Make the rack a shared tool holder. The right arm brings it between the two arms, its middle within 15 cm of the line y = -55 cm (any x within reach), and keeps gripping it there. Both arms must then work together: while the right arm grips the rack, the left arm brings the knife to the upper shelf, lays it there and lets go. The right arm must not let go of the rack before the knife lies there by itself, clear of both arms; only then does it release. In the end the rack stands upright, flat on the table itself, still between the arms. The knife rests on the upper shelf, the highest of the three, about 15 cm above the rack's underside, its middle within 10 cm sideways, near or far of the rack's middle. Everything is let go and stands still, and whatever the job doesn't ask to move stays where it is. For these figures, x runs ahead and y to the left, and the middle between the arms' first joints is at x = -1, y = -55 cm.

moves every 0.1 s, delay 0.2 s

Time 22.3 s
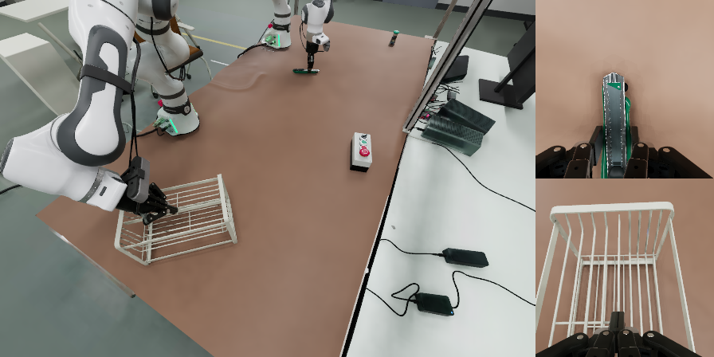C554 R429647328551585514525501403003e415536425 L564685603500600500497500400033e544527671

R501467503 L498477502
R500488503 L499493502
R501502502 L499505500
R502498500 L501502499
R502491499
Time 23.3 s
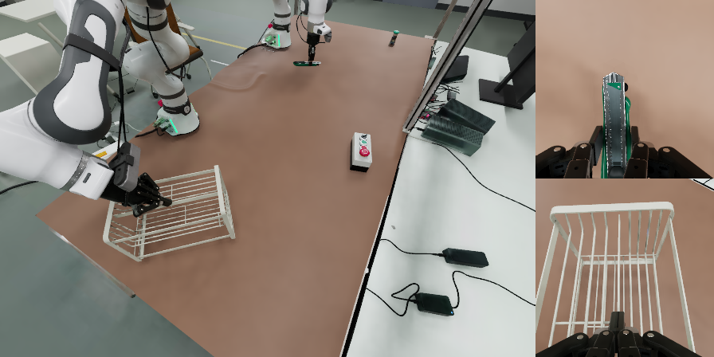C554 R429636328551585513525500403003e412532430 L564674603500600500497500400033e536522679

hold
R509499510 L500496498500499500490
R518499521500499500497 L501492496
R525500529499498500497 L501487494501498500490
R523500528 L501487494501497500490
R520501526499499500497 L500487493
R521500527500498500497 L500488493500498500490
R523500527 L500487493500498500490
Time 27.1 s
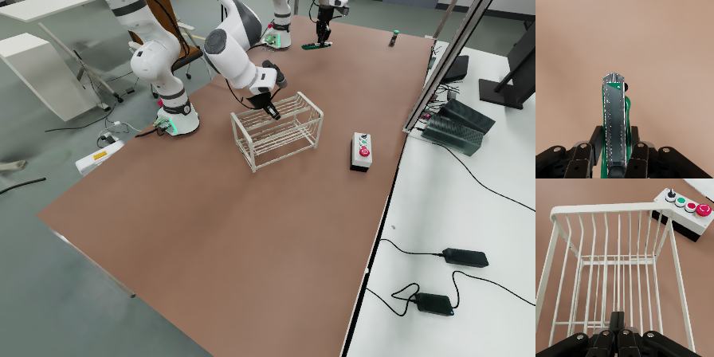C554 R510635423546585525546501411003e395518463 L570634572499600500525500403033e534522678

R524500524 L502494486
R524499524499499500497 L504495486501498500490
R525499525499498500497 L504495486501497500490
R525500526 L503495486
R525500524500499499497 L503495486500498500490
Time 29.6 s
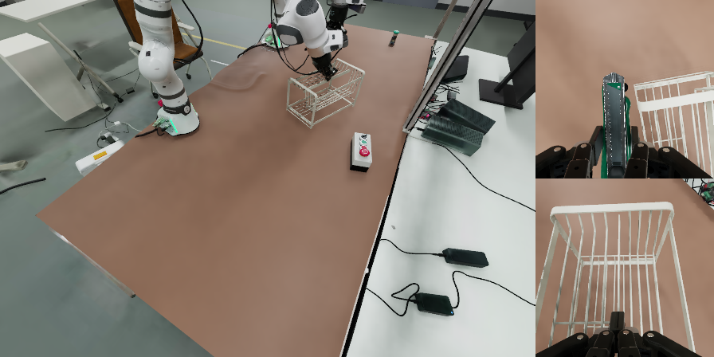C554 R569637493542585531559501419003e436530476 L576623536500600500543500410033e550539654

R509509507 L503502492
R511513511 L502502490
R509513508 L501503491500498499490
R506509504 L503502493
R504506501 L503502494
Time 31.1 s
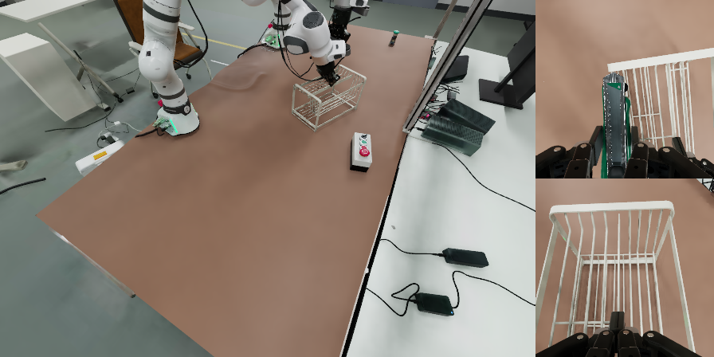C554 R575648499542585531558501419003e445538479 L578623528500600500547500412033e551547646

L501502499
hold
hold
hold
hold
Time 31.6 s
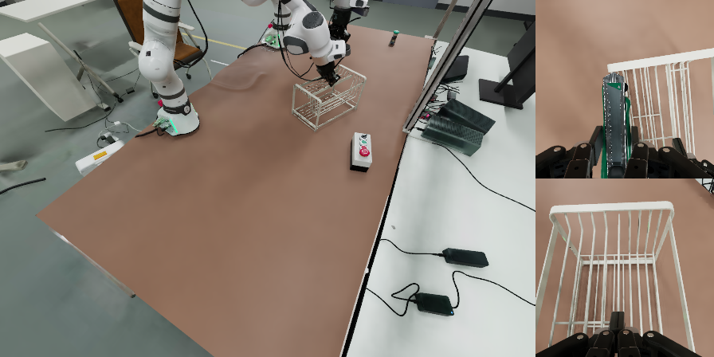C554 R576648499543585531559500419003e446538479 L578623528500600501547500412033e551547646

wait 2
R500501500 L500511499
R500502500 L501522498
R500503500 L501531496
R500504500 L502530496
R500504500 L503526493
R499504500 L503525489
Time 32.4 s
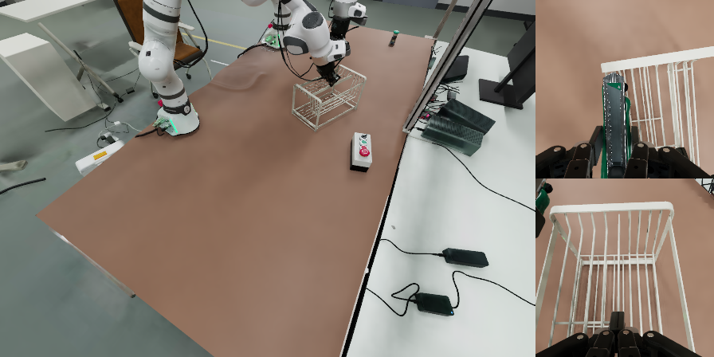C554 R576648499543585531559500419003e446538479 L579633527500600501547501412033e552550644

R499504500 L504522486
R499504500 L504519486
R499504500 L504515489
R499503500 L503514493
R499504500 L502511496
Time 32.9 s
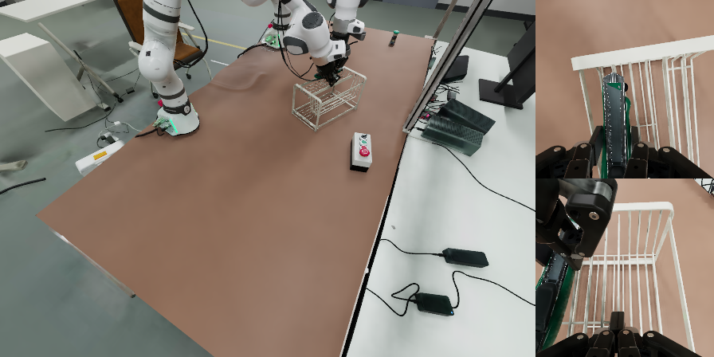C554 R576648499543585531559500419003e446538479 L580645521500600500547500412033e553558638

R499504500 L501508498
R499504500 L501504499
R499503500 L500503500
R499503500 L500502500500501500515
R499504500 L500501500500501500515
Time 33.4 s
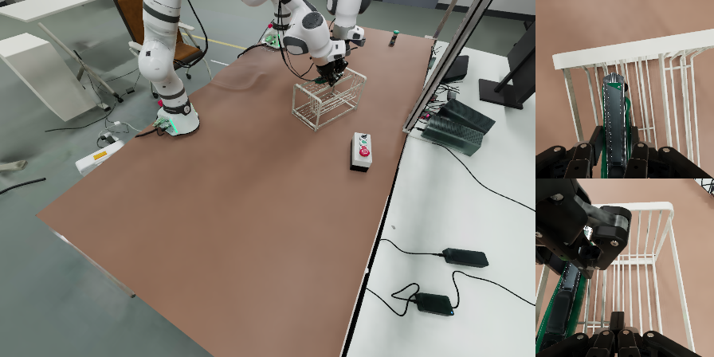C554 R576648499543585531559500419003e446538479 L581649520500600501547500412033e554562636

R499504500 L500501500500500500515
R499503500 L500500500500500500508
R499503500 L500490500
R499504500 L500480500
R499504500 L501470502
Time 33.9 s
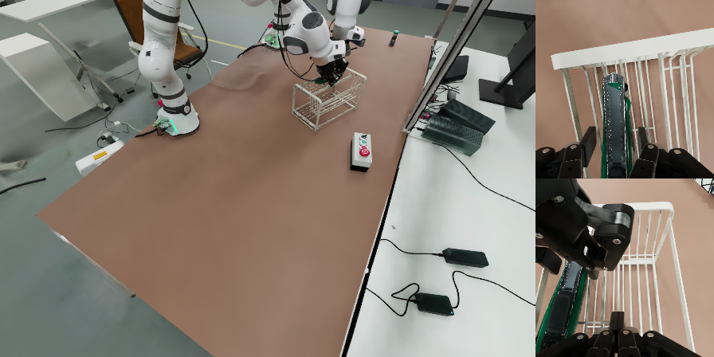C554 R576648499543585531559500419003e446538479 L581649520501600500547500412048e554562636

R499503500 L501469504
R499504500 L504471505
R499504500 L506473507
R499503500 L505484505
R499503500 L505487506
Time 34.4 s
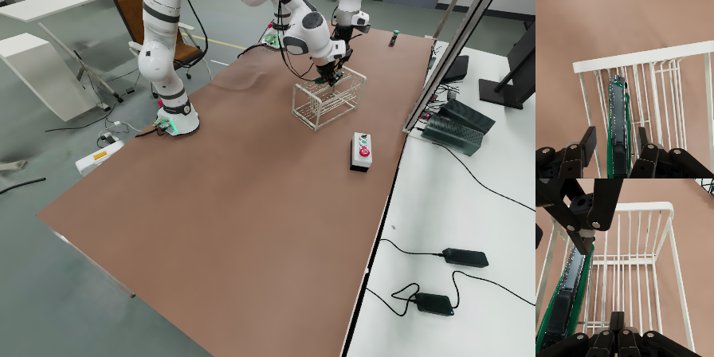C554 R576648499543585531559500419003e446538479 L583635520501600500547500412048e553559637

R499504500 L505488505
R499504500 L508483507
R499504500 L505488506
R499503500 L502494504
R499503500 L502495503
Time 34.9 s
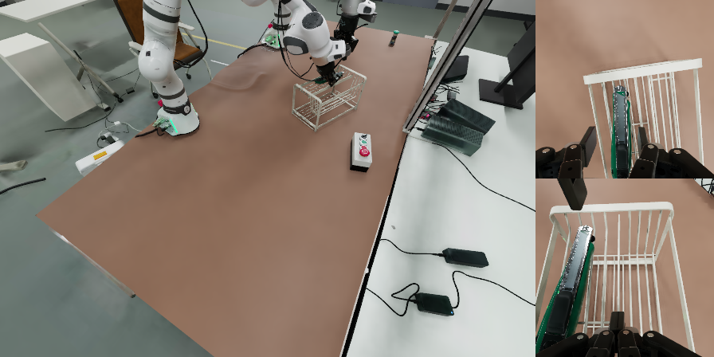C554 R576648499543585531559500419003e446538479 L586627523501600500547500412048e553557639

R499504500 L504493504
R499504500 L504492505
R499503500 L503494504
R499503500 L503494504
R499504500 L503494504
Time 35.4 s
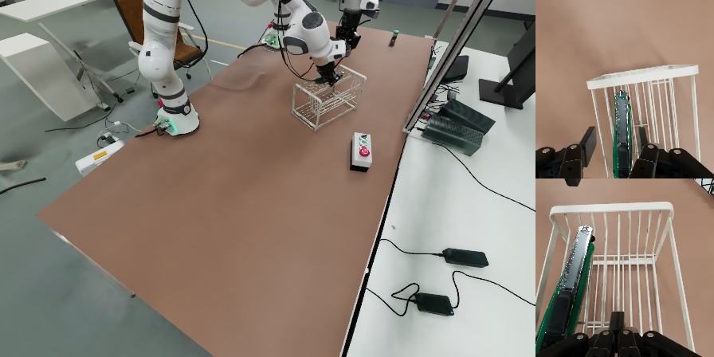C554 R576648499543585531559500419003e446538479 L588624524501600500547500412048e553556640

R499504500 L501496503
R499503500 L500498502
R499504500
R499504500
R499503500
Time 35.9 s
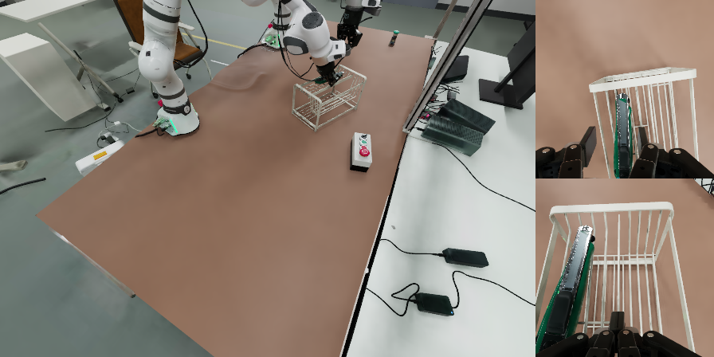C554 R576648499543585531558500419003e446538479 L589622525501600500547500412048e554555640

R499503500
R499504500
R499504500
R499504500
R499503500
R499503500
R499503500500499500519
R499503500500499500519
R499502500500500501517
R500498500500500500508
R497486498
R492478496
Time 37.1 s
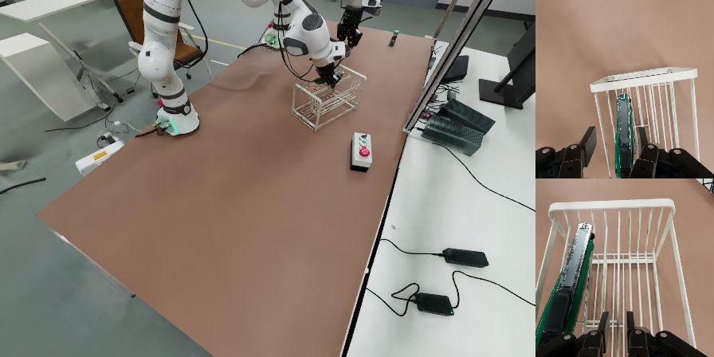C554 R576649499543585531559500419022e445538479 L589622526500600501547500412048e554555640

R488471493
R487472493
R486475491
R486475491
R485475490
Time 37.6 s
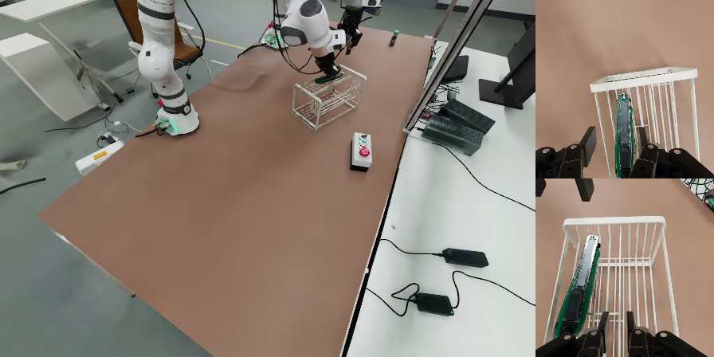C554 R572637497543584532559500419022e438532477 L589622526500600501547500412048e554555640

R485476491
R490487495
R495497498
R500503500
hold
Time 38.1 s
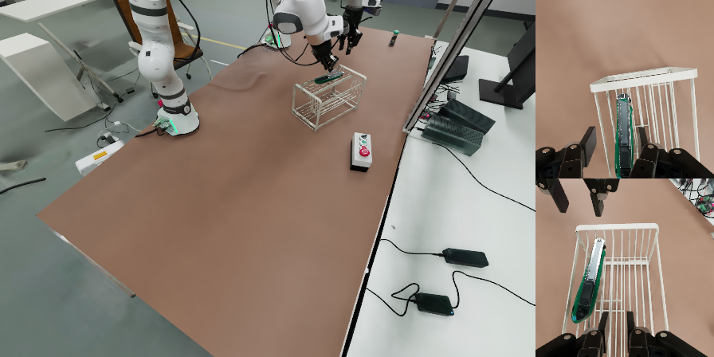C554 R566626493543584532559500419022e429526475 L589622525500600501547500412048e554555640

hold
hold
hold
hold
hold
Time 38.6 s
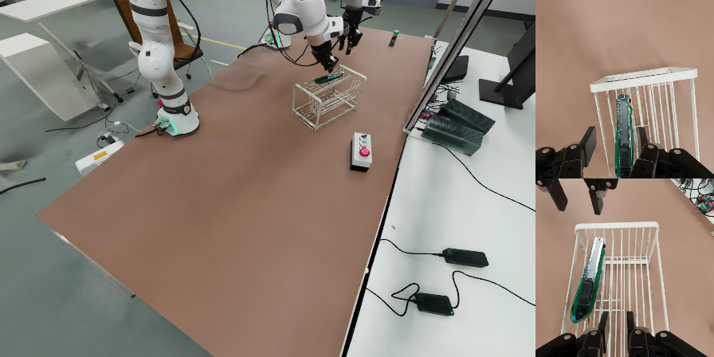C554 R567627493543585532559500419022e430527475 L589622525500600501547500412048e554555640

hold
hold
hold
hold
hold
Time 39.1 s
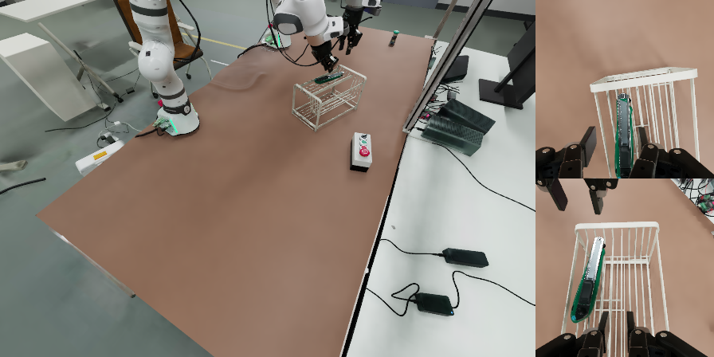C554 R567627493543585532559500419022e430527475 L589622525500600501547500412048e554555640

hold
hold
hold
hold
hold
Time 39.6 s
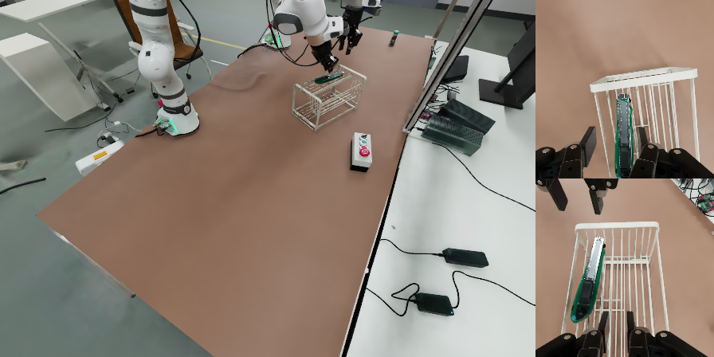C554 R567627493543585532559500419022e430527475 L589622525500600501547500412048e554555640

done
